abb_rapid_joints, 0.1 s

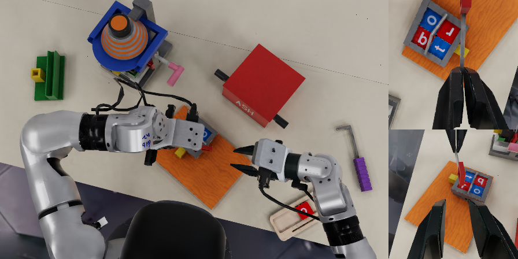R joints -32 -70 20 -15 43 17 64, 231 -84 122, 3 88 -47, 100 -2 2, 24. L joints -89 53 -63 -25 -55 79 -30, 238 51 101, 4 -27 -96, -100 -6 -2, 3. Camera 85 -28 911, 23 5 -97, 21 -98 0
T_ROB_R: MoveAbsJ [-31.9,-69.6,20.0,-14.6,43.4,17.0,64.0], vmax, fine, tool0;
T_ROB_R: g_MoveTo 24.0;
T_ROB_L: MoveAbsJ [-89.3,53.2,-62.5,-24.9,-55.2,79.2,-30.1], vmax, fine, tool0;
T_ROB_L: g_MoveTo 3.1;

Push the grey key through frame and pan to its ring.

T_ROB_R: MoveAbsJ [-37.1,-67.8,22.8,-12.4,41.3,19.2,66.2], vmax, fine, tool0;
T_ROB_R: g_MoveTo 24.9;
T_ROB_L: MoveAbsJ [-90.6,50.2,-64.3,-23.9,-55.6,78.5,-29.7], vmax, fine, tool0;
T_ROB_L: g_MoveTo 0.0;
